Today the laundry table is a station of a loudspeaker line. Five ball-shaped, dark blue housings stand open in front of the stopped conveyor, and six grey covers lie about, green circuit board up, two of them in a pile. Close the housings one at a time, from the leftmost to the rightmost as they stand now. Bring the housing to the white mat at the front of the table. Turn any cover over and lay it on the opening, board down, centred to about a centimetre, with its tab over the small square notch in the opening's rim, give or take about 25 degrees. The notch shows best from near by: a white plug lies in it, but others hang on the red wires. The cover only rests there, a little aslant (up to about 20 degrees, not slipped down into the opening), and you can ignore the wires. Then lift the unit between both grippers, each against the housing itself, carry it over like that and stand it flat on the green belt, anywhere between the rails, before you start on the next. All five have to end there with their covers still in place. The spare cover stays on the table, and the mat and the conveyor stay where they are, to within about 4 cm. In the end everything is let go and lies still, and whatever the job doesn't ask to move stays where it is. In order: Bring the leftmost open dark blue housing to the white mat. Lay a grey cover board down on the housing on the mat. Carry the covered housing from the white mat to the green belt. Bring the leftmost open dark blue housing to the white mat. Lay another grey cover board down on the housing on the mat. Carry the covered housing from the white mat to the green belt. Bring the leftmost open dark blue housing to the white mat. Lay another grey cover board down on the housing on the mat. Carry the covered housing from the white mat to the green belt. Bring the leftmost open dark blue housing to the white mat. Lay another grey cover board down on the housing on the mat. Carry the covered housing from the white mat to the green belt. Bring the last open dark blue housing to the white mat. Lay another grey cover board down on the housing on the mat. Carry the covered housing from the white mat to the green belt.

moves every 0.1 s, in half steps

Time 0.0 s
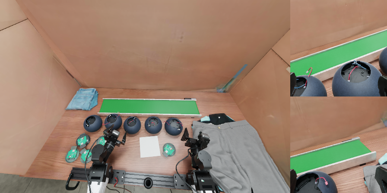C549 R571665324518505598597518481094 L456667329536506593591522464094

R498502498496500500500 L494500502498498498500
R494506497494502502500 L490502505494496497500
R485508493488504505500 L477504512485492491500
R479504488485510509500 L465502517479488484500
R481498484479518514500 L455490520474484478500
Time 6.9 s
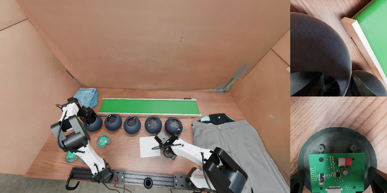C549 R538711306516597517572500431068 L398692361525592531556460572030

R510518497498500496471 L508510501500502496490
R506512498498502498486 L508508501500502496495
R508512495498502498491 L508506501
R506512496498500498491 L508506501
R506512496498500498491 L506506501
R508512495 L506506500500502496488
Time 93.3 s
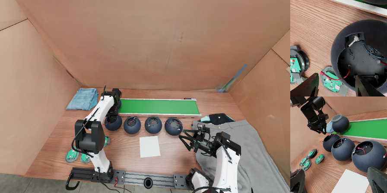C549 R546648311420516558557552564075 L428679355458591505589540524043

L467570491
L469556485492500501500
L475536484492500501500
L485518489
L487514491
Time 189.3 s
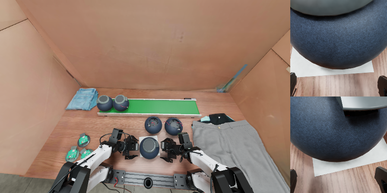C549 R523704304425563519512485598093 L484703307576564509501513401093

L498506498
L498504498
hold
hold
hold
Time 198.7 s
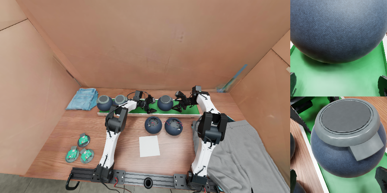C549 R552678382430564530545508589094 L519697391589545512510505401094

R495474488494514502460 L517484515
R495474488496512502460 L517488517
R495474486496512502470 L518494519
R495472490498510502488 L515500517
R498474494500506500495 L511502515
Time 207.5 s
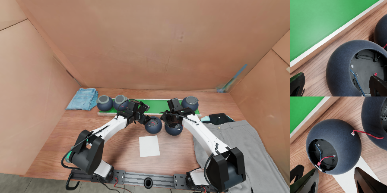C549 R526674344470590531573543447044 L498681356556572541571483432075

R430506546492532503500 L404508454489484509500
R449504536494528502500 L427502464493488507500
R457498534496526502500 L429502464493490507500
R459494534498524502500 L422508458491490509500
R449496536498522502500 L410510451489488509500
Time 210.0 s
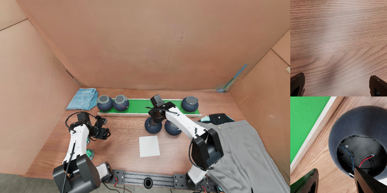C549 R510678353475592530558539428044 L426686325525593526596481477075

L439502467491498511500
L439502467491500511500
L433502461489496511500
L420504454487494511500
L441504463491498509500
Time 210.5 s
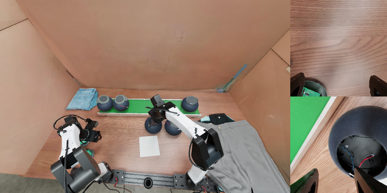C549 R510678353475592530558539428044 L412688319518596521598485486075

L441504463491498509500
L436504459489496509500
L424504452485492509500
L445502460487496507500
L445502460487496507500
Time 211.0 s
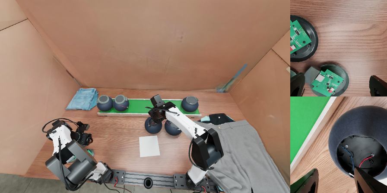C549 R510678353475592530558539428044 L398689314513598515599488494075

L438502457487496509500
L424504450485492509500
L444502458487496507500
L447502460487496507500
L447502460487494507500
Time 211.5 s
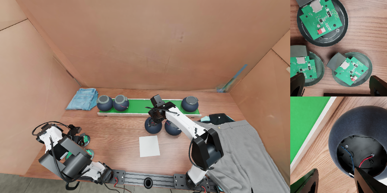C549 R510678353475592530558539428044 L386690308508599510600492500075

L444502458486494505500
L453502462488494505500
L465500469490498505500
L474498472492498503500
L480498474492498503500
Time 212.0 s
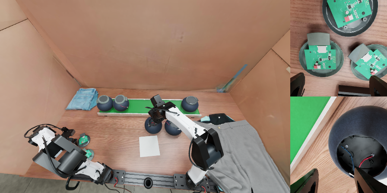C549 R510678353475592530558539428044 L376691304504600504600495506075

L482498475492498503500
L484498477494498500500
L484498479494498500500
L486498479
L488498479494500500500
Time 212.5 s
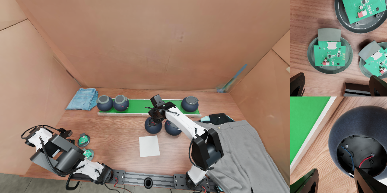C549 R510678353475592530558539428044 L372691302503600502600497508075

L490498481
L497498482
L501498484
L503496486
L503496486
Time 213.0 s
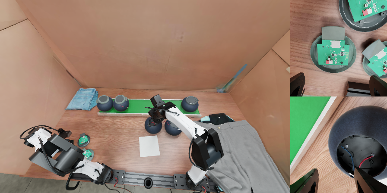C549 R510678353475592530558539428044 L371692301503600501600497508075

L503496486
L503496488
L501496492
L502496496
hold
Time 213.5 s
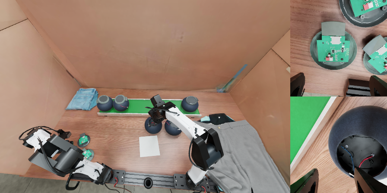C549 R510678353475592530558539428044 L371692300503600500600497508075

hold
hold
hold
L498498498
L494498499500498502500
L494498499
L496498500
L496498500
L496498500
L496498502
L496498502
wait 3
R494514504 L498516500
R489528509 L496532500
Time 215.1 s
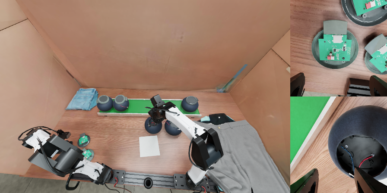C549 R509679353475592530558539429044 L370691299501600500600499508075

R483548515 L498560498
R484560519 L505590492496500494500
R493554509 L517584487493502489500
R502542498 L521576486493502487500
R505528492 L517564489495502490500
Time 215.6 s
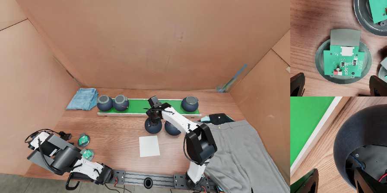C549 R506685357474592531558540429044 L367701300498600501600502509075

R505522494 L515554489495502490500
R505522492 L521542488495502488500
R507522491 L519532490495502490500
R507522491 L519528490497502490500
R507522491 L519528490497502490500
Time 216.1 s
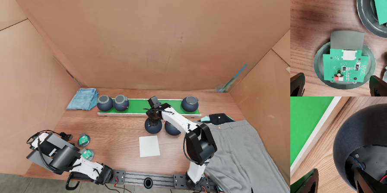C549 R506686357474592530558540429044 L367703300499600500600501508075

R507516493 L519528490497502490500
R504510498 L518524495497502492500
R502504500 L510514497
R498514504 L504516500
R497524508 L502522502
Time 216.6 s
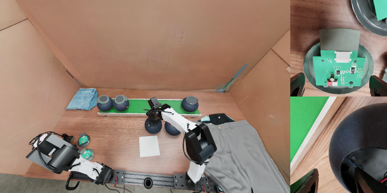C549 R506687357474592530558539429044 L369707299502600499600498508075

R495534508 L504532500
R495536508 L506536500
R496522504500500500489 L504526500
R498516502500500498489 L506514500
R500514498498500498484 L506514500500500498472
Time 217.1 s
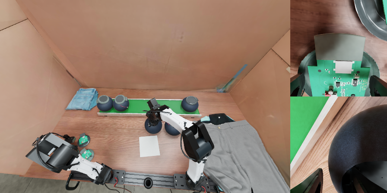C549 R505692358474592531558540429031 L368711299501600499600499508068

R500512498498500498489 L506512500500500496472
R500510498498500498495 L512512499500500494486
R500500500500500500500 L500500500500500500500
L500500500
hold
L500500500500500500514
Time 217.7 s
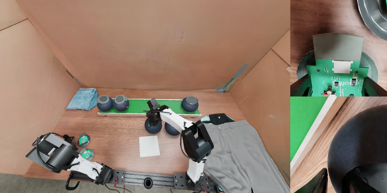C549 R505692358474592530558540429024 L368711299501600500600499507057

hold
L500500500500500500496
L500500500500500500487
L500500500500500500493
hold
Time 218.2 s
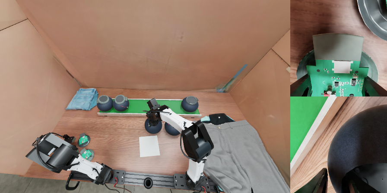C549 R505692358474592530558540429024 L368711299501600499600499507056

hold
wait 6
R500500500500500500520 L500500500500500500518
R500500500500500500520 L500500500500500500518
R504504496498500498510 L500500500500500500509
R507508491496500496500
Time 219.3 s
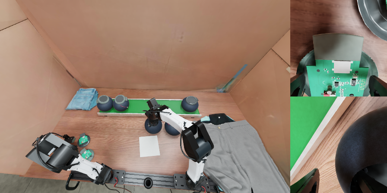C549 R503691360473590533557543430042 L368711299501600500600499507074

R507508489494500497500
R509508489494500497500
R507506491 L500498500
R507502491 L500496500
R511490487 L500482500
R515476483 L500466500
R520450474 L496440502
R524426472 L490416505502500506500
R519408484506500503500 L477408510505500512500
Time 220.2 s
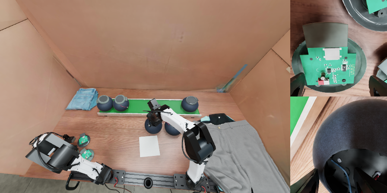C549 R507691353478594525559533427043 L371707297507600497600493507074

R512392497515500509500 L475412512507500515500
R503400510517500511500 L477436510507500513500
R497410516519500510500 L483452509505500512500
R494426521519500510500 L485462507505500510500
R496436520517500511500 L487466507505500510500
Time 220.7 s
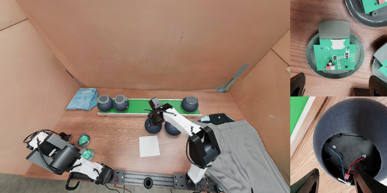C549 R509685350478595524559532426043 L370700298505600498600496507074

R496438520517500509500 L487468507505500510500
R496438520517500509500 L485468507505500510500
R496438520517500511500 L487468507505500510500
R496438520517500511500 L487472507505500510500
R496446518515500509500 L492482505502500506500
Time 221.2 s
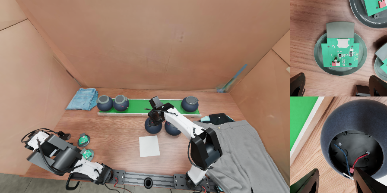C549 R509680351476593528558537428043 L368696299500600500600500507074

R497464514508498505500 L498494502
R499488506
hold
R500506498
R500506498
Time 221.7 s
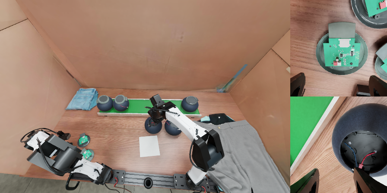C549 R509676353474591531558540429043 L368696299500600500600500507074

R500506498
R500506498
R500504500
R500504500
R500504500
R500504500
R498504500
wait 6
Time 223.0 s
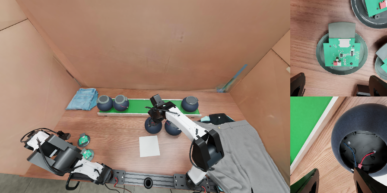C549 R509676353475592531558540429043 L368696299500600500600500507074

R496518504 L502516500500498498500
R493532511 L504532500
R487556517 L510558499498494494500
R487576517496502498500 L516580499497492492500
R494572502494502497500 L518572497497492490500
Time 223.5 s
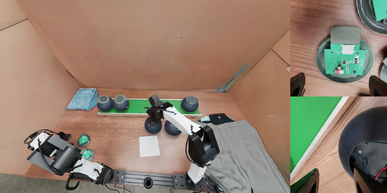C549 R506682358473591532558542430043 L367701299498600500600502509074

R501558490492502495500 L519554492495494488500
R503532488494502497500 L514532495497496490500
R503522490 L510526497497498492500
R503520490 L510526497497498492500
R503520490 L510526497498498494500
R503520490 L510524497498498494500
